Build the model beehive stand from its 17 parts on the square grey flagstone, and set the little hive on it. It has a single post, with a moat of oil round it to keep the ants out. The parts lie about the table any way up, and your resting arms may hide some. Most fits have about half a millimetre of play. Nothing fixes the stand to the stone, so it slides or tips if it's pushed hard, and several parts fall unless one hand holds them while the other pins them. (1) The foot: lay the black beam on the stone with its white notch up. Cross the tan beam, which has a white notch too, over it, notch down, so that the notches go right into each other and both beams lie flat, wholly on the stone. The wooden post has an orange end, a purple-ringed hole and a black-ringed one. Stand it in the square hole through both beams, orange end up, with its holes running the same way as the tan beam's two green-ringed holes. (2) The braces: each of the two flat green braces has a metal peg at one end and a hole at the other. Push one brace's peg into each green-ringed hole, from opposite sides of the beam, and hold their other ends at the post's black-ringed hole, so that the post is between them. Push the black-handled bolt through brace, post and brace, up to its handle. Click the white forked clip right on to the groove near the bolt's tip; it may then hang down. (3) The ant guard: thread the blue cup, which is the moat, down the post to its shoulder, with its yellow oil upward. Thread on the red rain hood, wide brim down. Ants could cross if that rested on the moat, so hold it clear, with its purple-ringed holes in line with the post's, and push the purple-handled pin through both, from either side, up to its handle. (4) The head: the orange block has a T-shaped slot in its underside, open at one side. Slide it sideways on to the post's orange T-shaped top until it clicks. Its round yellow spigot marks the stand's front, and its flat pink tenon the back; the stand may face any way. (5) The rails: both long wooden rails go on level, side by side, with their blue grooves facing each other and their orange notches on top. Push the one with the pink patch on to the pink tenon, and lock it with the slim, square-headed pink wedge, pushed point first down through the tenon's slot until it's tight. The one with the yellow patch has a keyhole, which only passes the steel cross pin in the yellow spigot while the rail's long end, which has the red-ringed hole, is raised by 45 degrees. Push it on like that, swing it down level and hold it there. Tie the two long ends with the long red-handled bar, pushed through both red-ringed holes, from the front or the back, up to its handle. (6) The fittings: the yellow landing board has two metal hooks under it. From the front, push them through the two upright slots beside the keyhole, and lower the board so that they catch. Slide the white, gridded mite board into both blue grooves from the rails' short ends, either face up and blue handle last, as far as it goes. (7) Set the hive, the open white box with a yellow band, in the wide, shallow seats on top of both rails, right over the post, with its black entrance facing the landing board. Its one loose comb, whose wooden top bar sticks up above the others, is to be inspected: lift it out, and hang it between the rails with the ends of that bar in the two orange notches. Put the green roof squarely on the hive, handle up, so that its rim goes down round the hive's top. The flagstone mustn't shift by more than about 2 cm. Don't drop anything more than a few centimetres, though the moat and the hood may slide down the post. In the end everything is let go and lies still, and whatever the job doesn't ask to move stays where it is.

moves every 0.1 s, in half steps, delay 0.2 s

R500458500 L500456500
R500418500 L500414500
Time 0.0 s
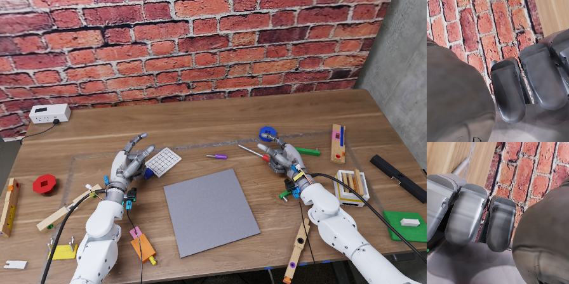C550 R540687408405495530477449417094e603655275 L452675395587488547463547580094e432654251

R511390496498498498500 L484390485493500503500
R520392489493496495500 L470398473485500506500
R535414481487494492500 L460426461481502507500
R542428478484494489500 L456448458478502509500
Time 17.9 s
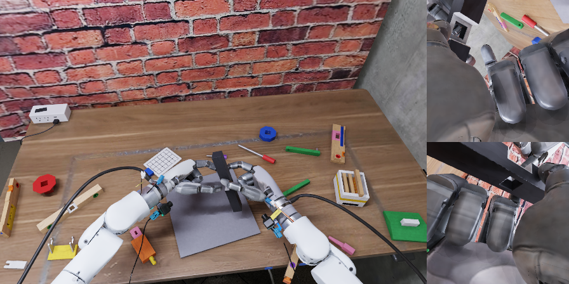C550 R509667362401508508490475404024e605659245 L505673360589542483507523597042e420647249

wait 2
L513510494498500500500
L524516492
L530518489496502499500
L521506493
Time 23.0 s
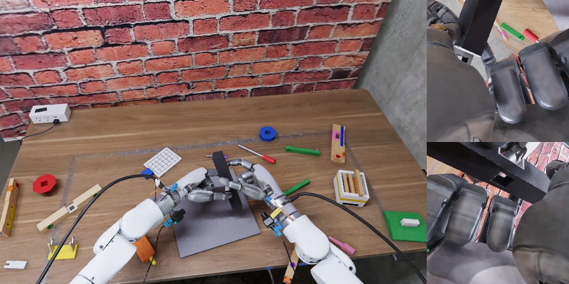C550 R508665362401507508491476403037e605659245 L513680358589542482507526596025e423650249

R531508499 L502490500
R535510498 L502492502
R521512497 L502492502
R517512497 L502492502
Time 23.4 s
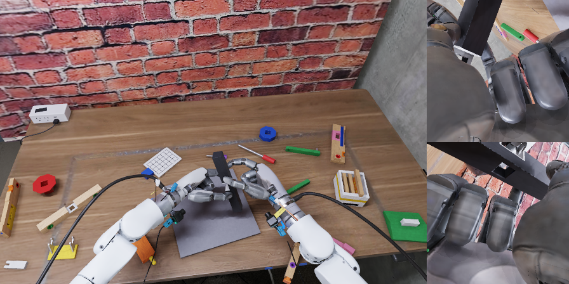C550 R512664362401506508491476403037e607658244 L513680358589542482507526596025e423650249

R517512495 L502490500
R521512497 L502490500
R519512497 L502490502
R519512497 L502492502
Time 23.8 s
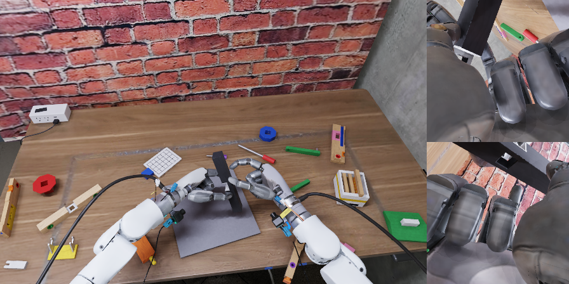C550 R515664362401506508490476403037e608657243 L513680358589542482507526596025e423650249

R519512497 L502492502
R515512496 L502492502
R509512497 L502490502
R503512496 L502490502
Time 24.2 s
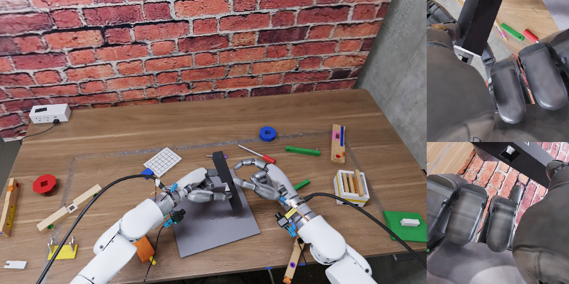C550 R518664362401507508490476403037e610656242 L513680358589542482507526596025e423650249

R502512498 L502492500
R502512498 L502492500
R502510498 L502492500
R502510498 L502492500
R502510498 L502492500
R502510500 L500494500
R502510500 L500496502
R502508500
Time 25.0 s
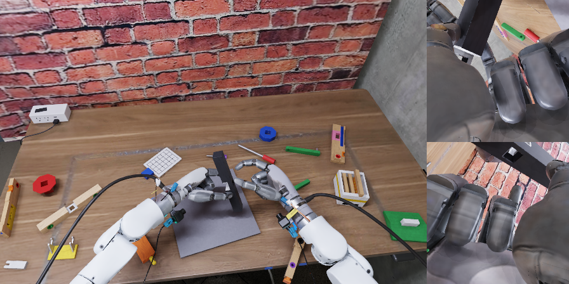C550 R518664361401507508490476403037e610656242 L513679358589542482508526596025e423650249

R502508500
R502508500
R502506500
hold
hold
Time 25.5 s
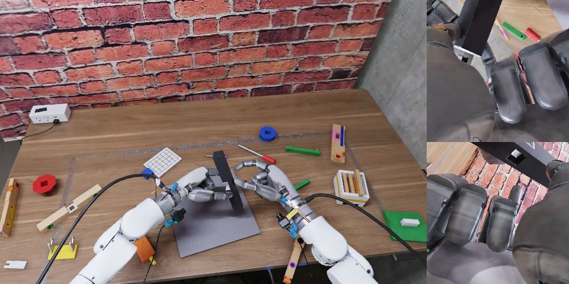C550 R518665361401507508490476404038e610656242 L514679358589542482508526596025e423650249

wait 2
R528488504 L496500501509506508490
R553476509 L493502503516512515490
R557472511 L493502505516512515490
R557472511 L491506505516510517490
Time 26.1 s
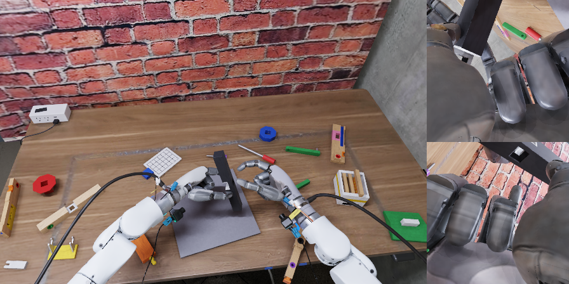C550 R522664362401507508491474404038e612655242 L513678358587545481510522597025e423649250

R563470510 L491508503517512519490
R557470509 L491508503516512515490
R530482505 L491506505518514517490
R506492501 L489510504521516522490
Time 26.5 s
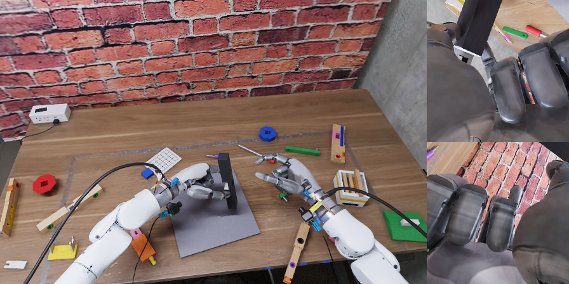C550 R533659364401507508490474404038e617651241 L512679359580557480516512598025e422647254

R498496498 L491508507525518522490
R498496498 L487510508525518522490
R498496500 L489512508524518524490
R498496500 L491508509525518522490
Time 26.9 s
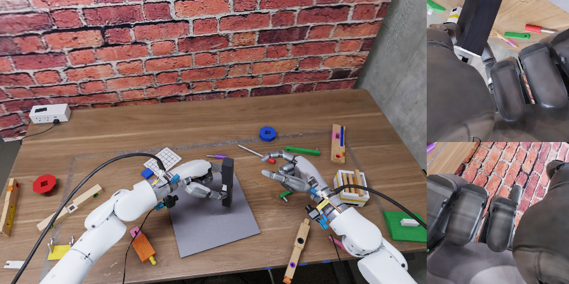C550 R536658364401508508490475404038e619650241 L510681359568571481527499596025e421644260

R498496500 L491506509525516522490
R498496500 L490508511525516522490
R498496500 L491508509527518523490
R498496500 L488510510525518522490
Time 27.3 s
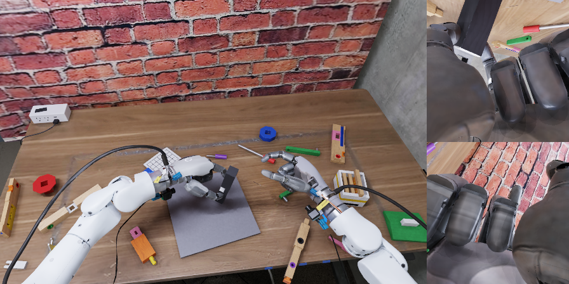C550 R536658364401508508490475404038e619650240 L508683360553584487540488591025e421641266

R498496500 L491508509525518520490
L492508509525516520490
L493508507525516522490
L493508507525518522490
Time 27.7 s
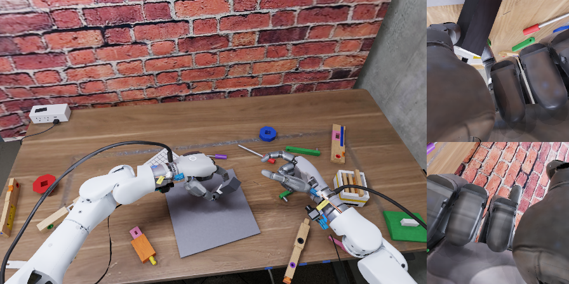C550 R536658364401508508490475404038e619650240 L506686361538592497554480582025e421637272

L493508507525520520490
L492508509525518520490
L493510507525516522490
L495510505527518523490
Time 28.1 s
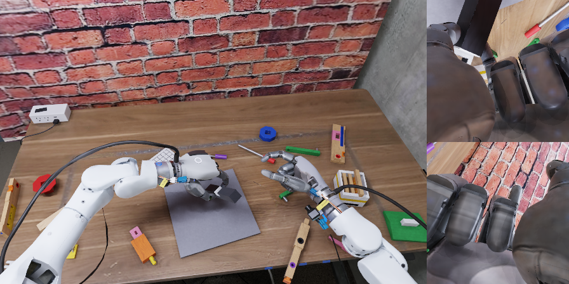C550 R536658364401508508490475404038e619650240 L504689362523597510568476570025e421634275

L493512505527520521490
L491512505525518520490
L491512505525518522490
L493512503525518522490
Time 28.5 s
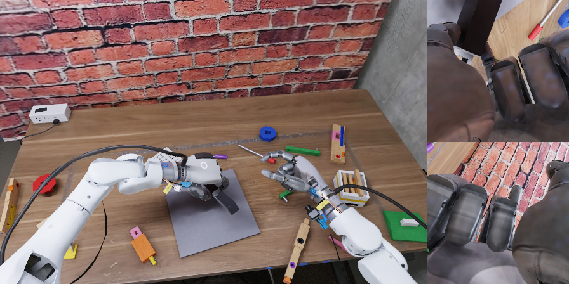C550 R536658364401508508490475404038e619650241 L502692363510596526580477556025e420632277

L493512503525518520490
L493514503525518520490
L493516505525518522490
L493516505527518523490
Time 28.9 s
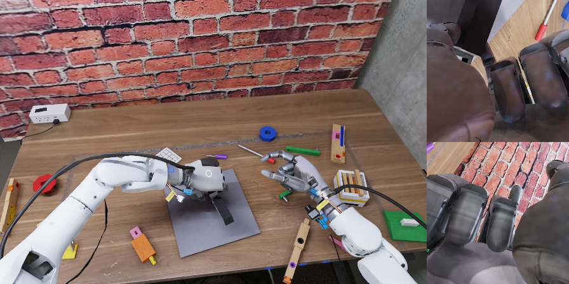C550 R536658364401508508490475404038e619650241 L500695364499591542589482541025e419631277

L495516505527518521490
L494518501525518520490
L496520501523518520490
L496518501519516517490
